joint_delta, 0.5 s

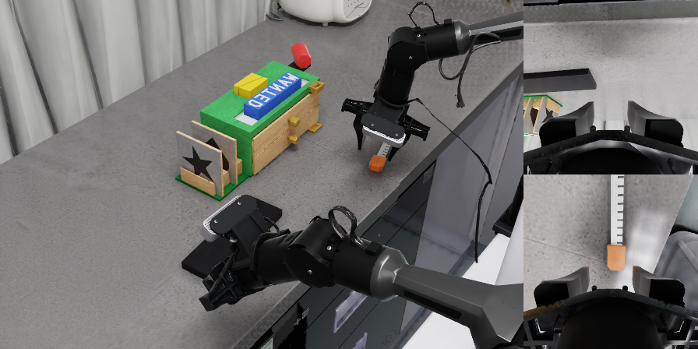R joints 29 90 -66 -2 65 -77, 277 -169 53, 14 -1 -99, -96 -26 -13, 54. L joints 2 49 -32 -4 31 6, 252 297 112, 72 -2 -70, 3 100 1, 42. Camera -188 752 806, 49 -60 -63, -78 -63 0

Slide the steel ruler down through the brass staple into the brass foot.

R499493504498506500501 L544507501495480503502
